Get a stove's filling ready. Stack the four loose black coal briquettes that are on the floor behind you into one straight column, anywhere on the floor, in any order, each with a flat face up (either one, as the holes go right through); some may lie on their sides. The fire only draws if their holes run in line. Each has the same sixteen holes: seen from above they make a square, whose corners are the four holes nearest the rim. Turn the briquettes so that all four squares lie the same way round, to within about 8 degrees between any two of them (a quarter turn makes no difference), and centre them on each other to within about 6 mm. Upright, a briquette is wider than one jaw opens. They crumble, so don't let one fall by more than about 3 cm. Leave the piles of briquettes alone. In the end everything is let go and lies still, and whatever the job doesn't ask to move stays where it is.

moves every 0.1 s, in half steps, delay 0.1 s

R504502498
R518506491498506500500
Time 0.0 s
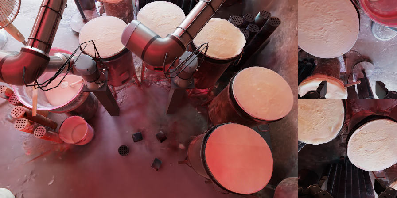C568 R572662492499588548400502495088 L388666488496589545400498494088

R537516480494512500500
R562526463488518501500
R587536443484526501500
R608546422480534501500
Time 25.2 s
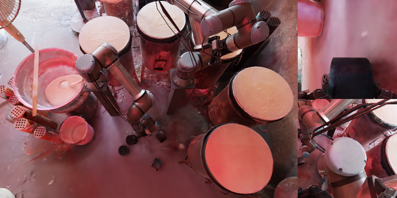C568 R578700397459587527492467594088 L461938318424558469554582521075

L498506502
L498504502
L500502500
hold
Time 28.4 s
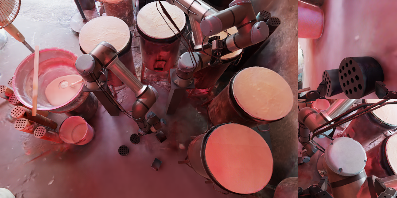C568 R578700397459587527492467594088 L473932323424557469553582521088

L506492500
L504496500
hold
hold
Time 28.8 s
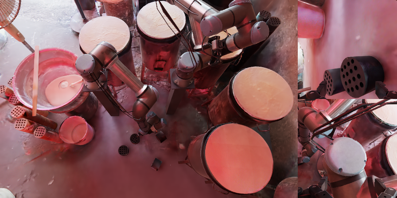C568 R578700397459587527492467594088 L474931323424557469553582521088

hold
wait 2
L504504502504500498500
L520508505511504489500
L549512509521504475500
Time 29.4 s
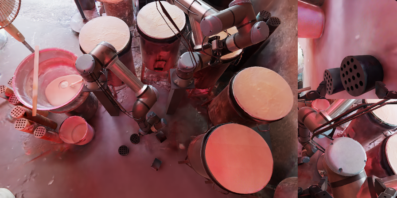C568 R578700397459587527492467594088 L475931323425558470554581522088

L587512511532506458500
L633506511543502440500
L673494509550496423500
L708474503551488411500
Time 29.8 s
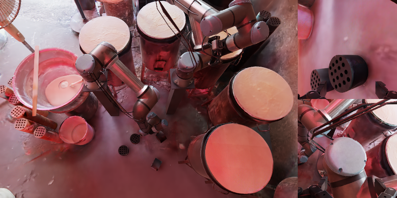C568 R578700397459587527492467594088 L486933325437575481569566531088

L732450495549478403500
L740426489543470402500
L730408486533464406500
L699404483524464417500
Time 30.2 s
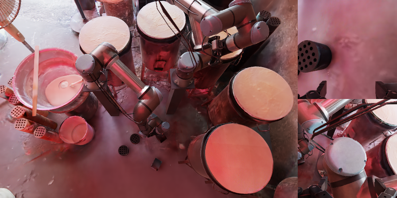C568 R578700397459587527492467594088 L513928325472596495584527547088

L651416486515470437500
L600440489510480457500
L558462493505488476500
L528478494503494488500
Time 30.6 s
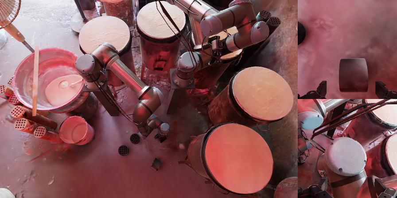C568 R578700397459587527492467594088 L530919323497600499582503558088

L512488497502498494500
L506494498
L502496498
hold
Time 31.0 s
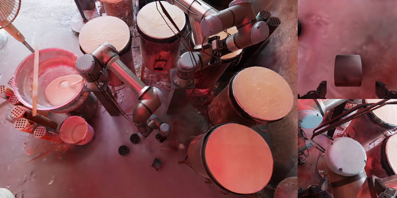C568 R578700397459587527492467594088 L532917323500600500581500558088

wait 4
L498510500
L498520500
L498530500
L494540502
